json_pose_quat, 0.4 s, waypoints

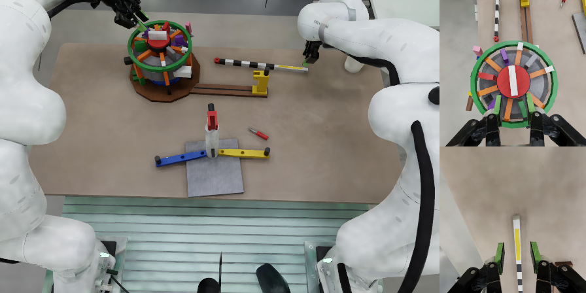R 664 -297 77, 2 9 -100, -99 10 -1, 38. L 642 239 242, -1 -53 -85, -100 3 -1, 38. Camera -150 0 1036, 44 0 -90, 2 -100 1
{"right": {"position": [0.664, -0.297, 0.077], "rotation": [0.037, -0.670, 0.741, 0.024], "gripper": 0.038}, "left": {"position": [0.642, 0.239, 0.242], "rotation": [0.197, 0.667, -0.692, 0.195], "gripper": 0.038}}

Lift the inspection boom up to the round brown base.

{"right": {"position": [0.665, -0.288, 0.014], "rotation": [0.039, -0.670, 0.741, 0.028]}}
